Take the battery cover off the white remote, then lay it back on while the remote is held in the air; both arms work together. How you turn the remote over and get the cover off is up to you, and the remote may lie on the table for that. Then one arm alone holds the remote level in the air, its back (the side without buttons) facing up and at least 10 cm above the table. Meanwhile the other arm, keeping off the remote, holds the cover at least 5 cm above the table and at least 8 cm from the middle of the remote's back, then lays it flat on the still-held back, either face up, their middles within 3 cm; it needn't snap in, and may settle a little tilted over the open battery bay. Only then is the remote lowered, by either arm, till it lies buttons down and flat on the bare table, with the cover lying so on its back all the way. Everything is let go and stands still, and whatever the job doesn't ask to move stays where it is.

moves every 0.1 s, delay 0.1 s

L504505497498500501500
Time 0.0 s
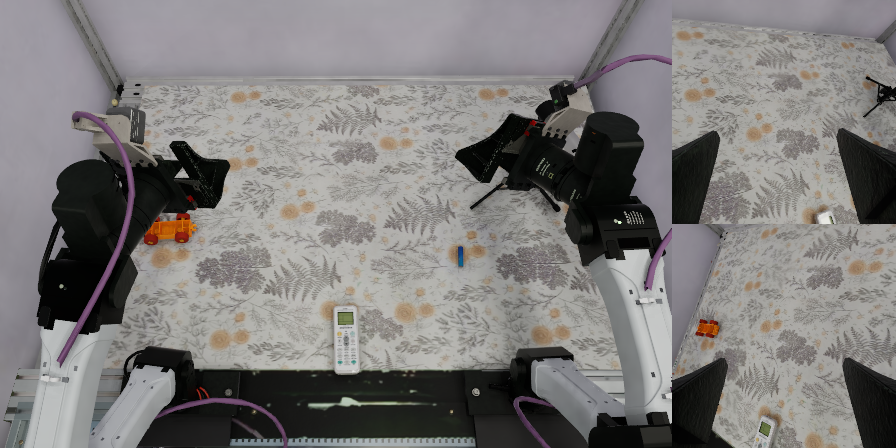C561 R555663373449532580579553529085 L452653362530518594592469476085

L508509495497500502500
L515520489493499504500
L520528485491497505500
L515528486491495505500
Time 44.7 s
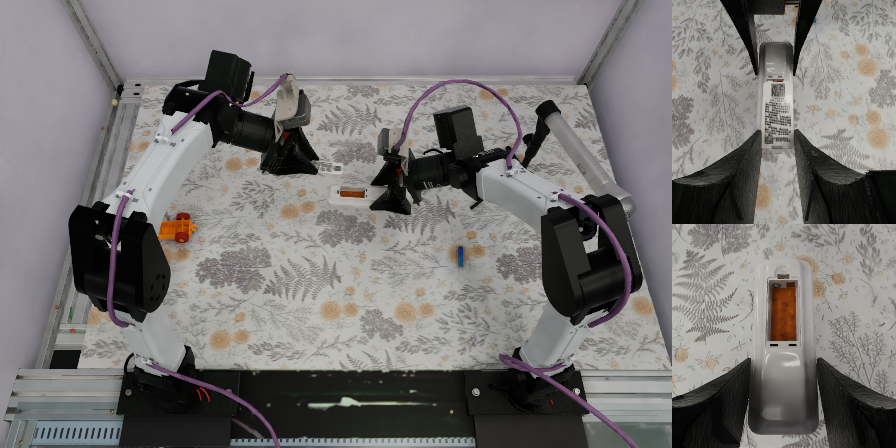C561 R516710381408540505506500600046 L492682382592539499497505400022

R500506497 L500503502
R501507498 L500503502
R502507498 L500502502
R502507498 L500502502
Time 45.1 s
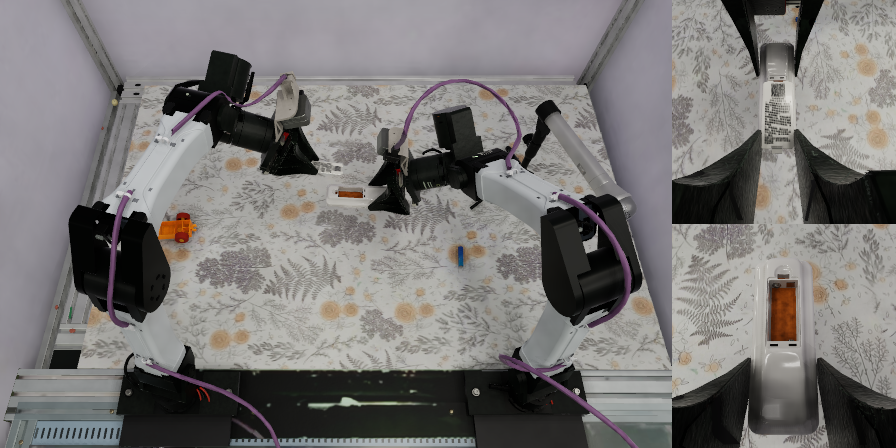C561 R516710380408540504505501600046 L492682382592539499497505400022

R502506499 L500502502
R501504500 L500502502
R501503501 L500502502
R501503501 L500502502
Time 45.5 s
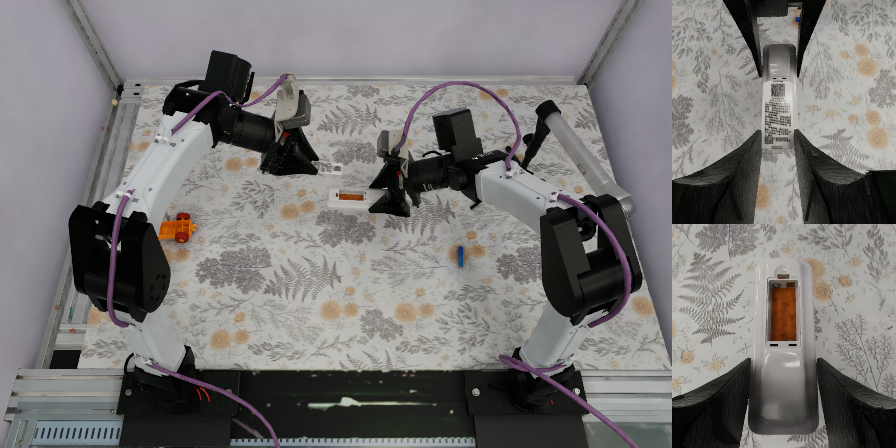C561 R516711380408540504505502600046 L492683382592539499497505400022

R501503501 L500502502
R501503501 L500502501
R501502501 L500502501
R501502501
R501502501
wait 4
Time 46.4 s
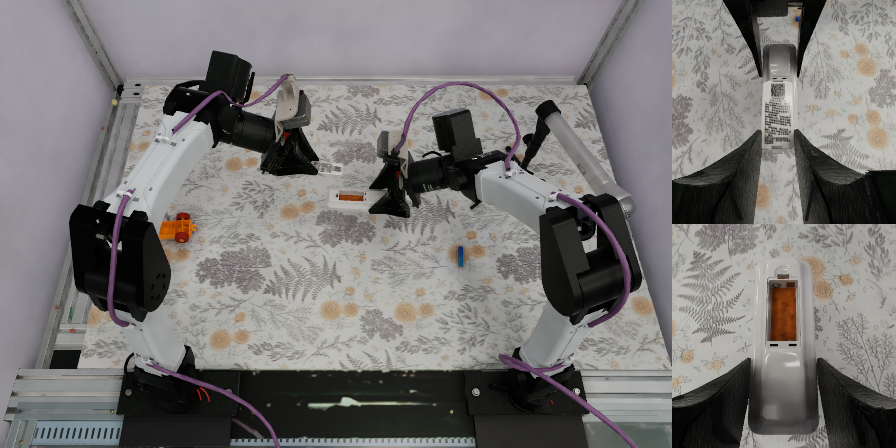C561 R516711380409540504506502600046 L492683382592539499497505400022

hold
hold
L506505501
L513509500499500499490
L525517498498500498490
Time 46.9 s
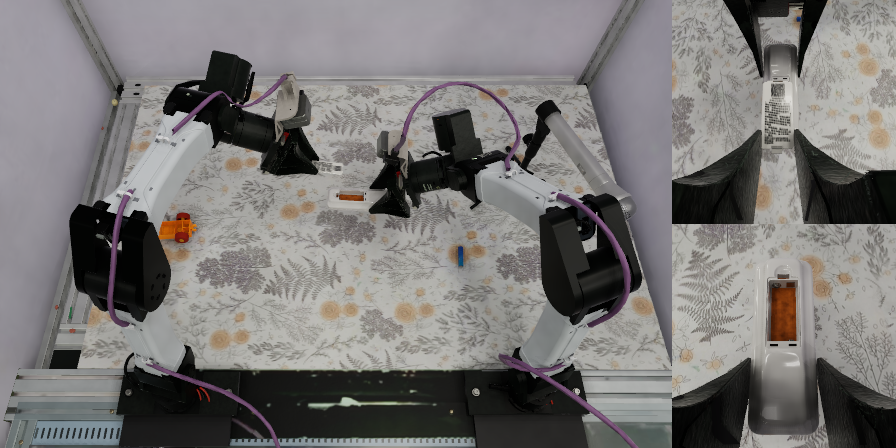C561 R517711380409541505506502600046 L493684383592539500497506400022

L535521496497500497490
L538519497498500497490
L536515501499499496490
L531511505500498496490
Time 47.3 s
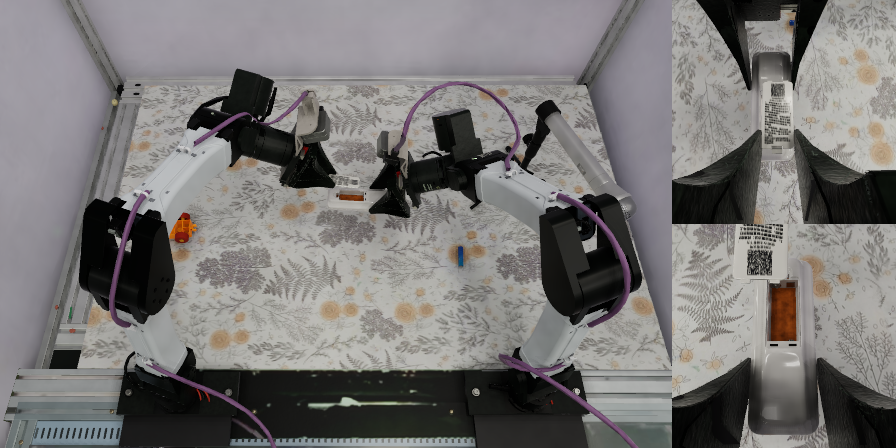C561 R517711380409541505506502600046 L503692381593537496495503400022

L526511505499498496490
L523510503499498497490
L519506502500499497490
L513506501
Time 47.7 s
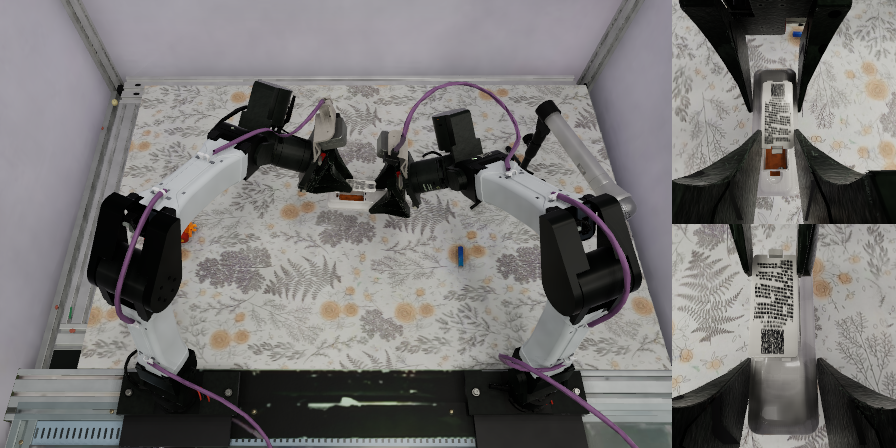C561 R517711380409541505506502600046 L508696381594535497495503400022

L509506501
L507508501
L507509500
L507509499
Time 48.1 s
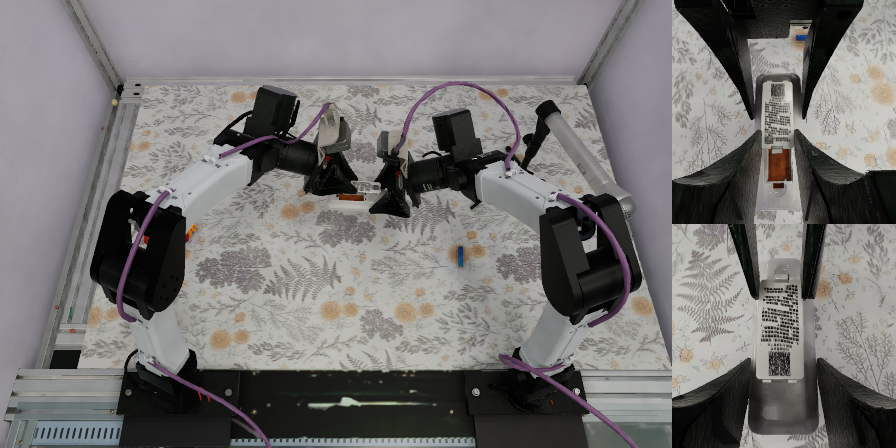C561 R517711380409541505506502600046 L510698382594533497496504400022

L507509498
L506506498
L505504499
L504502499
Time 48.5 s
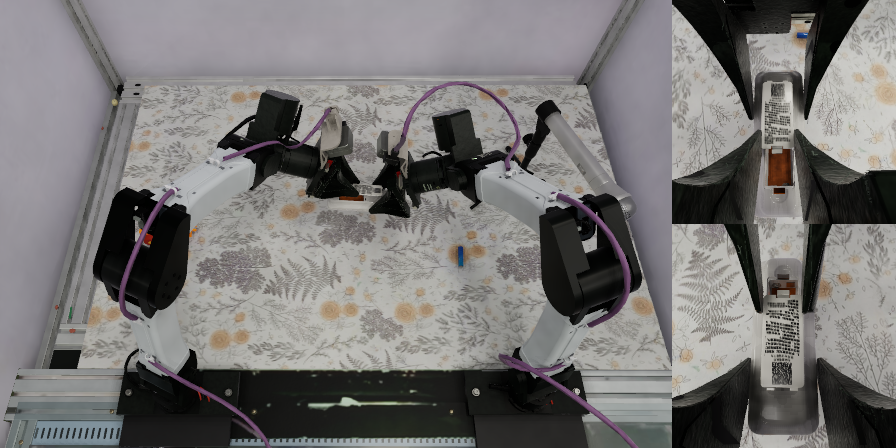C561 R517711380409541505506502600046 L511700382594533497496504400022

L504501498
L503501498
L503501497
L503501497
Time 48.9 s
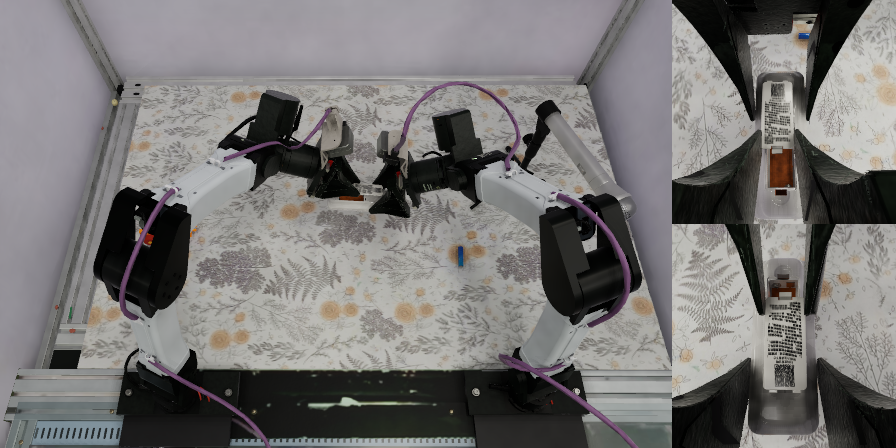C561 R517711380409541505506502600046 L511700382594533497496504400022

L502500498
hold
hold
hold
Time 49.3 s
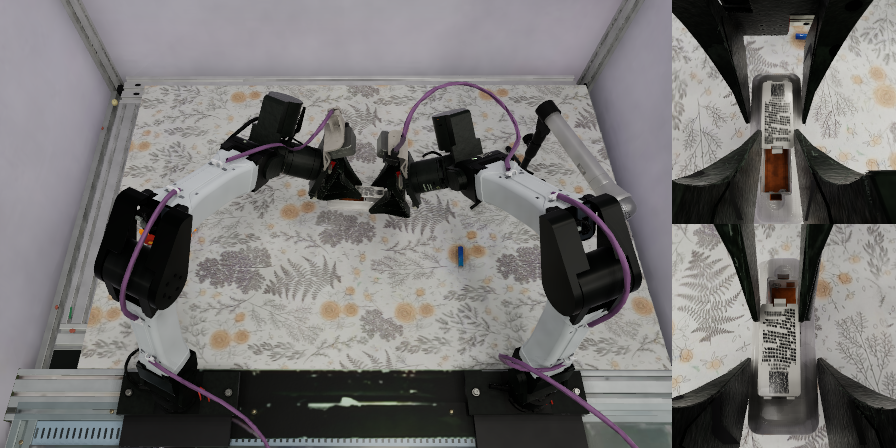C561 R517711380409541505506502600046 L512701382594534497496503400022

L500502501
L500505501
L500506500
L500508500
L500508500
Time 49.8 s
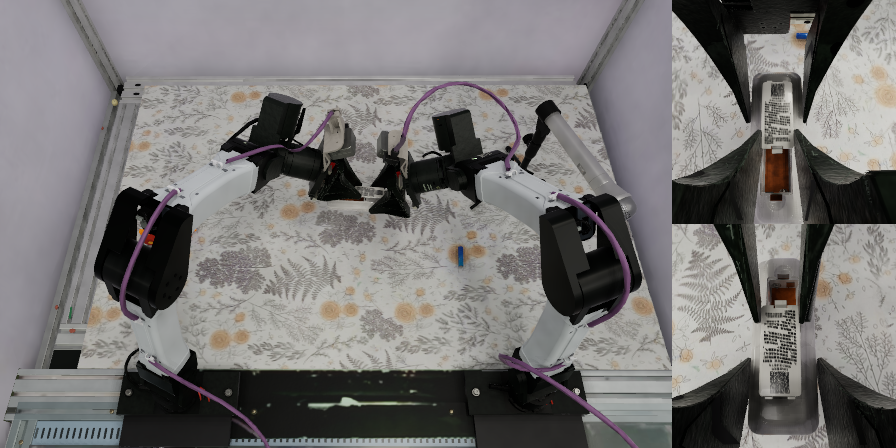C561 R517711380409541505506502600046 L511702382594533498496503400022

L500506501
L500505501
L500503501
L500502500
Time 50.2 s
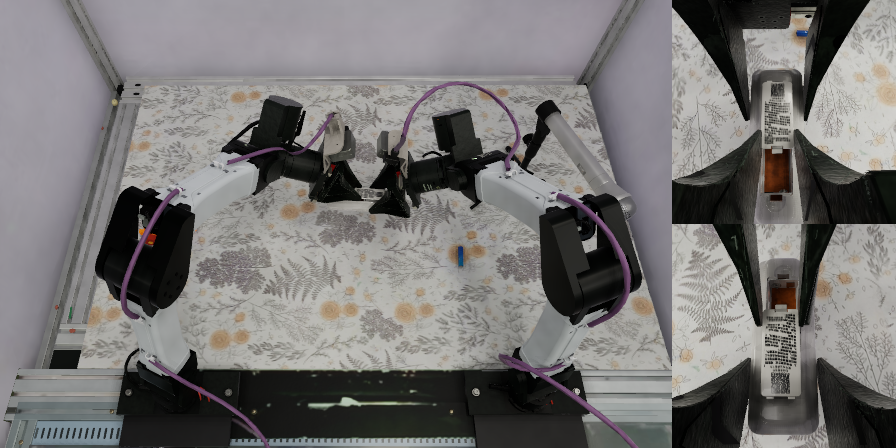C561 R517711380409541505506502600046 L512703382594533498496503400022

hold
L500502500
hold
hold
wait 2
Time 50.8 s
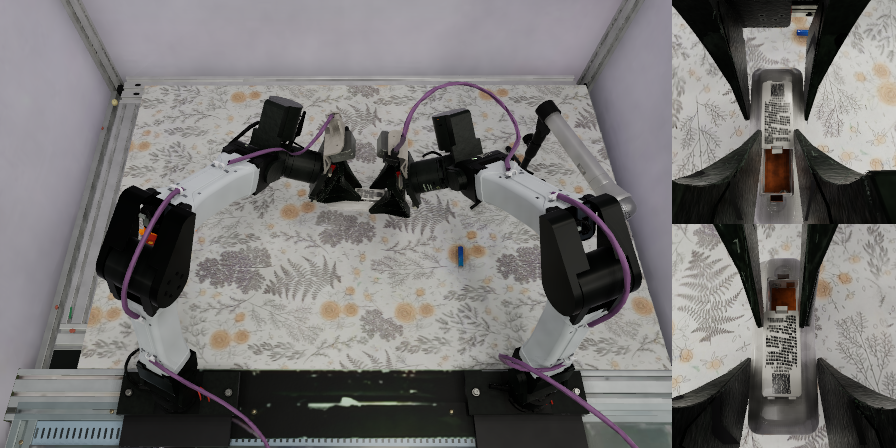C561 R517711380409541505506502600046 L512703382594533497496503400022

hold
L500500500500500500528
L500500500500500500528
L500500500499500500524
hold
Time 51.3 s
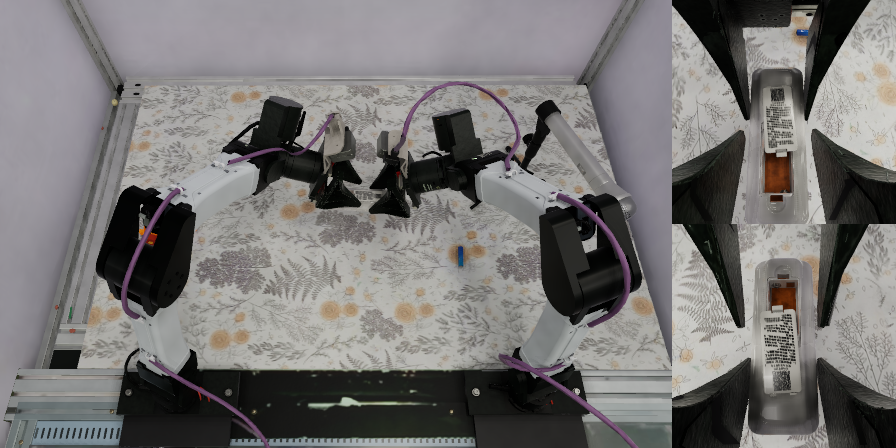C561 R517711380409541505506502600046 L512703382594533497496503400049

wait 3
L500496500
L501494501
L499488501
L497481502
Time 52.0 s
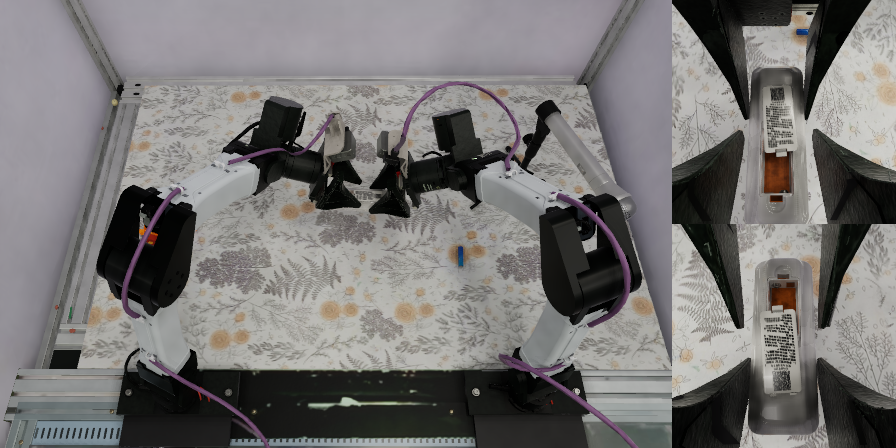C561 R517711380409541505506502600046 L511704381594534497496501400049

L485463503
L475445503
L469441502503500498500
L469442498504501497500
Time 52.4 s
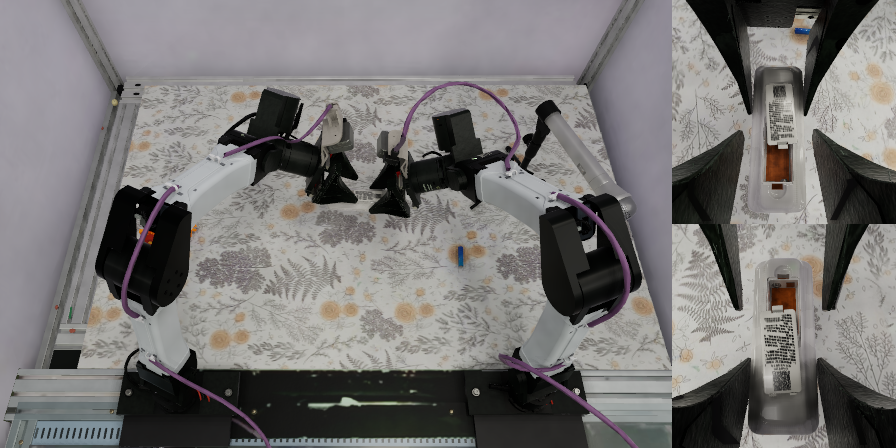C561 R517711380409541505506502600046 L507697384593536499499499400049

L480456491504503497500
L490469489503505497500
L496479490503505497500
L497480493503504497500
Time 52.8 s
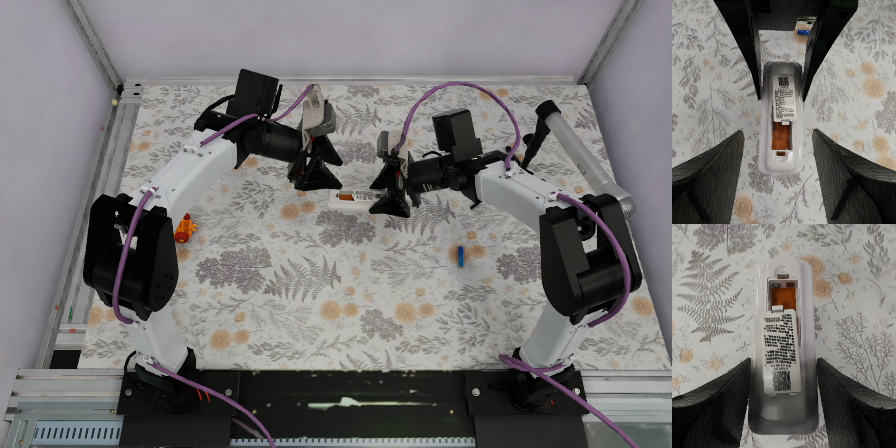C561 R517711380409541505506502600046 L502691383593537498499498400049

L498478496504503496500
L499478498505503496500
L499480498505502496500
L498484498504501497500
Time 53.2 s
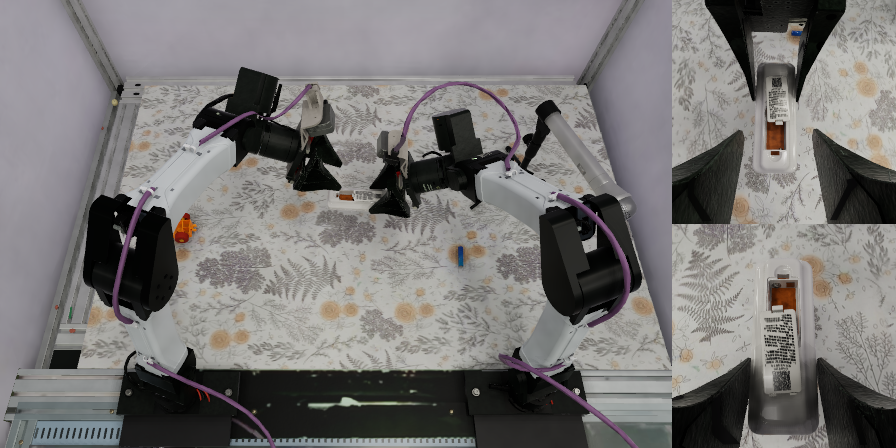C561 R517711380409541505506502600046 L502689382594535497497500400049

L499489498503501498500
L499495499
hold
L500504501
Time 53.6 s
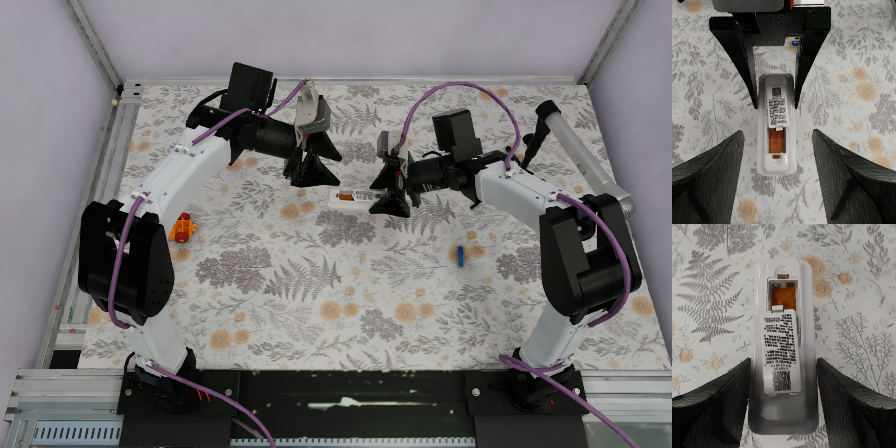C561 R517711380409541505506502600046 L502685382594533497495503400049

L500504501
L500504501
L500504501
L500504501
L500504501
L500504501
L500504501
R500505500 L500504501
R500510500 L500504501
R500525500 L500503501
R499536501500500499490 L500503501
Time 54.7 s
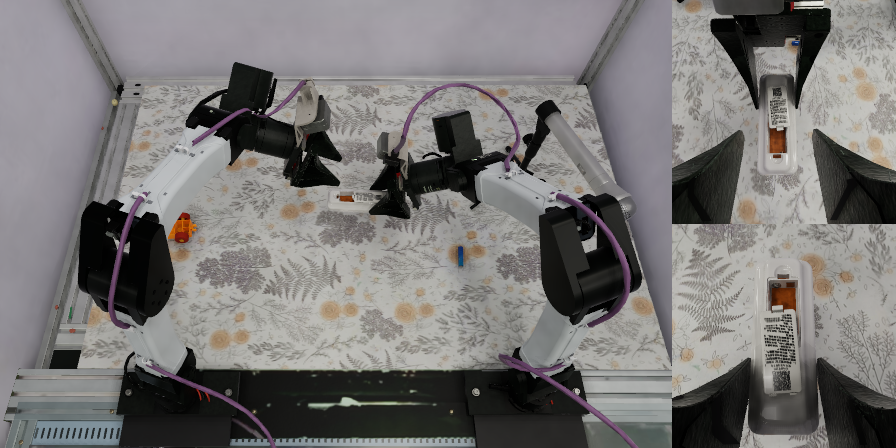C561 R517715379409541504506503600046 L502685382594533497495503400049

R499545503 L500503501
R499544505 L500503501
R498534506504500500490 L500503501
R498527508506500500490 L500503501
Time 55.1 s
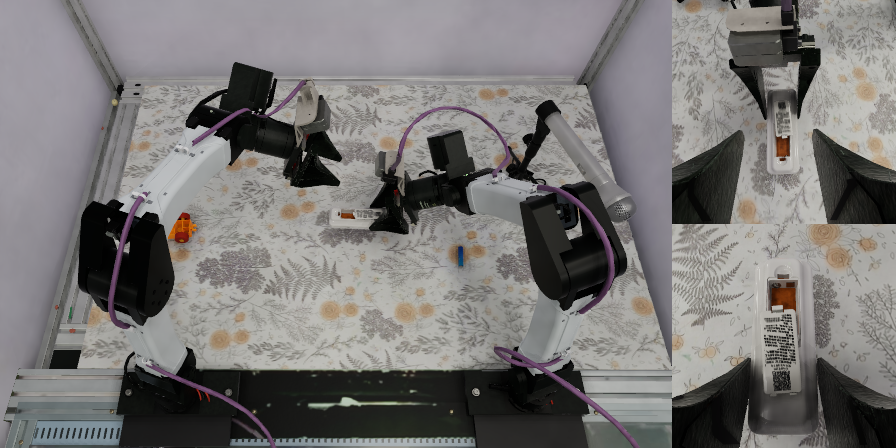C561 R517729378410543502506508600046 L502685382594533497495503400049

R497520509507500500490 L500503501
R497519508507500500490 L500502501
R498517506505500500490
R498515505505500500490
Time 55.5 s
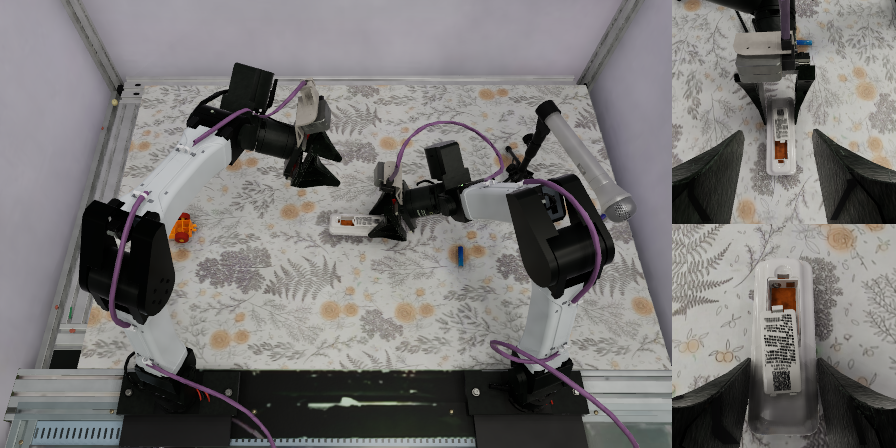C561 R517735378410543503506506600046 L502686382594533497495503400049

R498512505505500500490
R498510505505500500490
R498511504504500500490
R498511504503500500490
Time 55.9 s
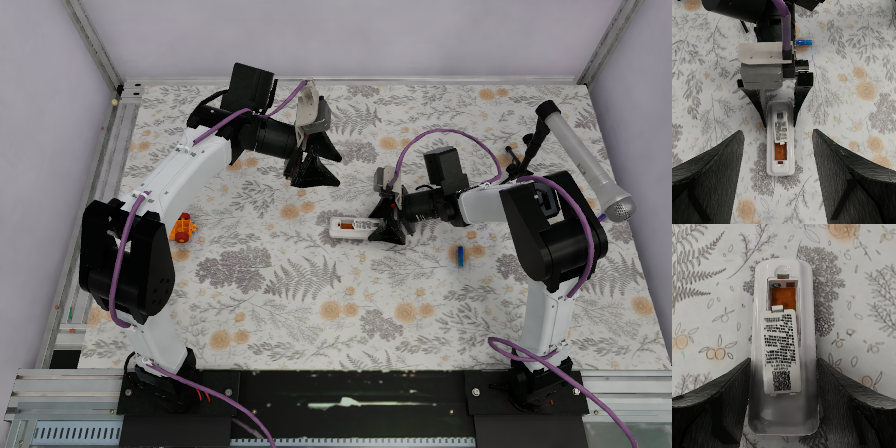C561 R517738379409542504506505600046 L502686382594533497495503400049

R499511503503500499490
R499508503
R499506503
R499506502
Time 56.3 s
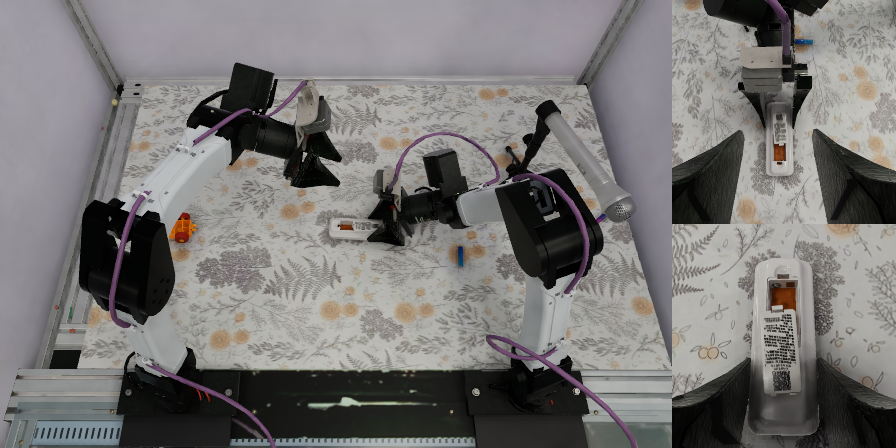C561 R517739379409542504506504600046 L502686382594533497496503400049

R499506501
R500505501
R500505501
R500505501
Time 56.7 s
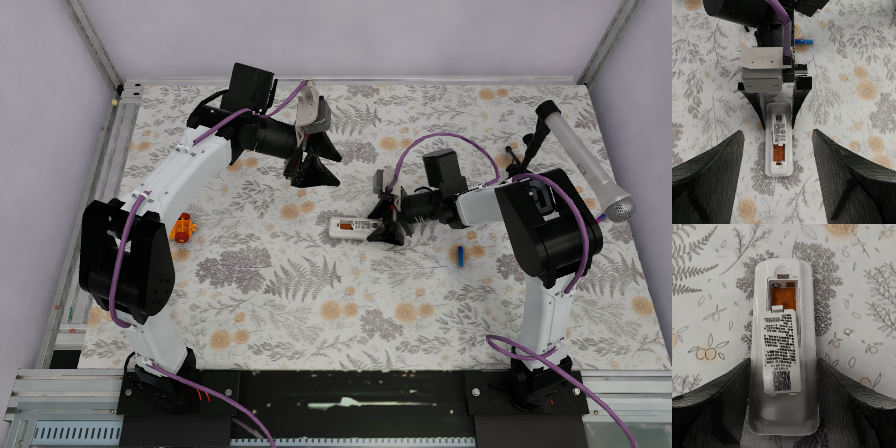C561 R517740380409542504506502600046 L502686382594533497496503400049

R500505500
R501505499
R501505499
R501505498
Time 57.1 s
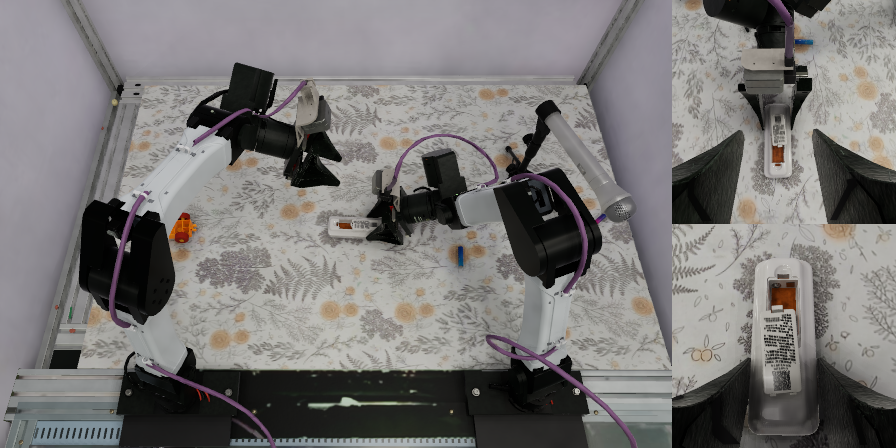C561 R516740380409542505505501600046 L502686382594533497496503400049

R502505498
R502504498
R502505498
R502503498
R502502498
R502502498498500499539
R502502498498500499539
R501501498498500500533
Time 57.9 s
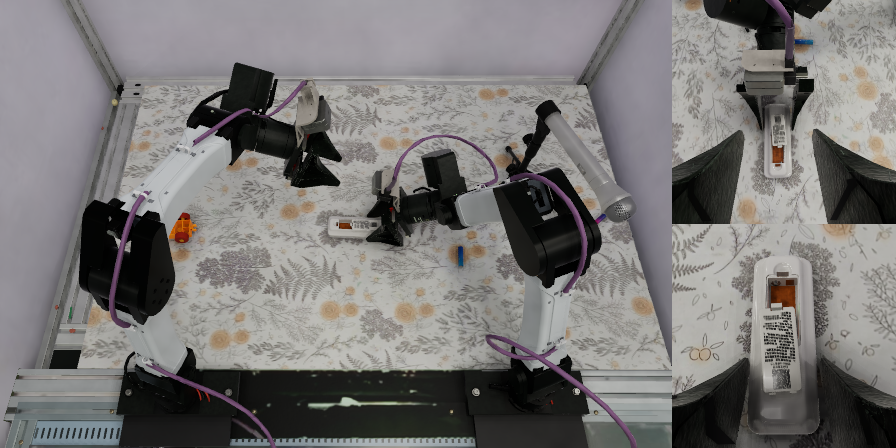C561 R516740380409542505505500600083 L502686382594533497496503400049

hold
R502500499
R502500499
hold
R501497499
R500494499
R500487499
R501480500
R509465500
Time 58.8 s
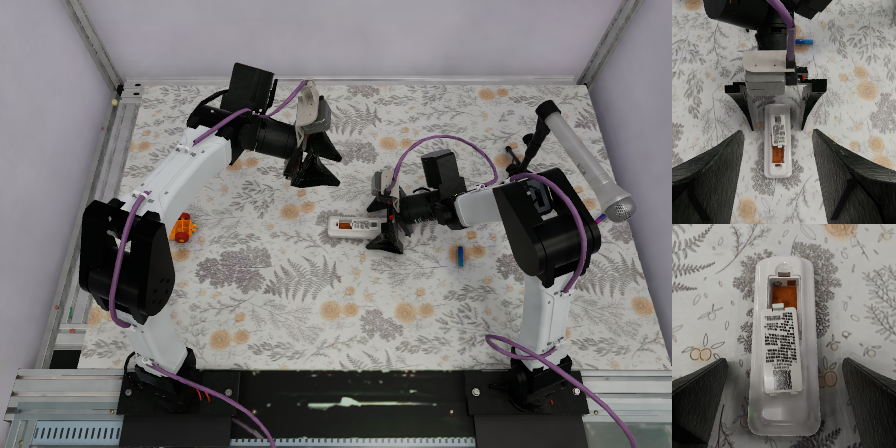C561 R517740379410543504505503600084 L502686382594533497496503400049

R516450499
R518443501
R516439507507499503500
R507450507508498504500
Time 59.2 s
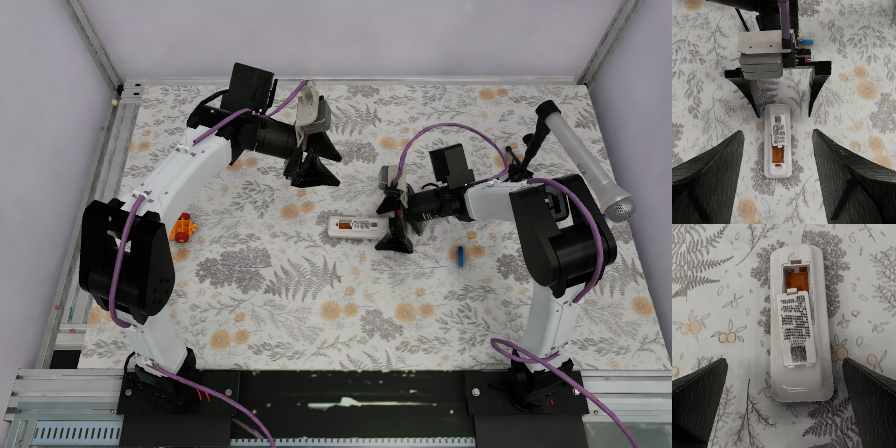C561 R523731378412547504509508599084 L502686382594533497496503400049

R501464505508497505500
R497473504507496505500
R496474507508497506500
R495473508509497506500
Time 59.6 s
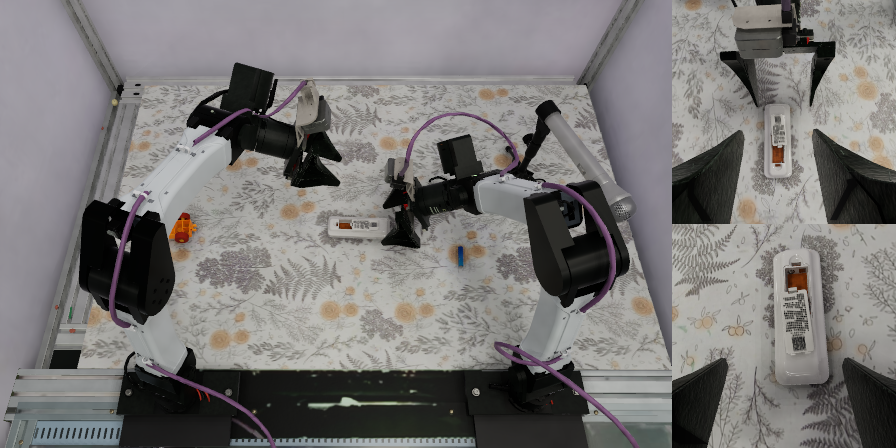C561 R524730376412548502508510599084 L502686382594533497496503400049

R495472510510497506500
R495472510509497506500
R495475509508497506500
R496485504505498504500
